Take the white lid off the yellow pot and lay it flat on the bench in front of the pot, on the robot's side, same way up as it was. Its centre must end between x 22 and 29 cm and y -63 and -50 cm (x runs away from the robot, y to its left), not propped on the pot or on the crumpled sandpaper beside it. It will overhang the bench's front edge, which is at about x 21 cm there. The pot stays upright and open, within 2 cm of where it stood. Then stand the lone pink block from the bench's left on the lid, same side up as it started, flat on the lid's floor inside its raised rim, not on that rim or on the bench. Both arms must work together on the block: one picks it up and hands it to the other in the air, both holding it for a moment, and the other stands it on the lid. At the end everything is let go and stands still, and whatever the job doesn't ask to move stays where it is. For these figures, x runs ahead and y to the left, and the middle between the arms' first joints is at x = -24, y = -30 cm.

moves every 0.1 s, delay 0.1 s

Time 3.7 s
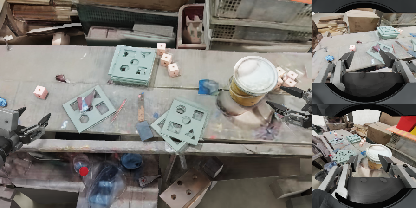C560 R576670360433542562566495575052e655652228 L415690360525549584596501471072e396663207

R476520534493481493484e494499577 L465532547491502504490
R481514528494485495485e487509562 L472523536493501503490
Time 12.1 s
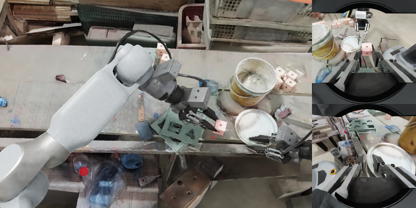C560 R571709340425555536543498590026e661636235 L545689341576558471464501407029e431653292

R478452499500497500508
R464450499500495501519
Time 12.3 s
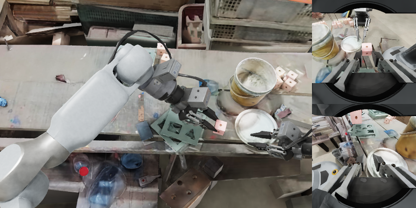C560 R568699339425556535541499591032e662632235 L545689341576558471464501407029e431653292

R457455499500494502515
R464466499501495502515
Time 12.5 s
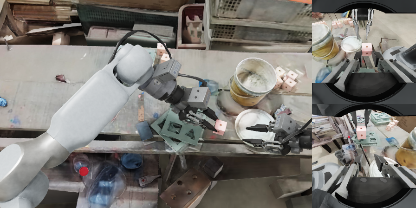C560 R562693339424556532539500592041e661633236 L545689341576558471464501407029e431653292

R475476500501496501508
R488489500e496512505
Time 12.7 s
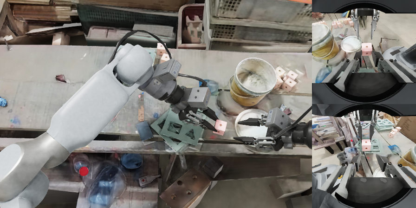C560 R555687338422555530536500593050e660637238 L545689341576558471464501407029e431653292

R495496500
hold
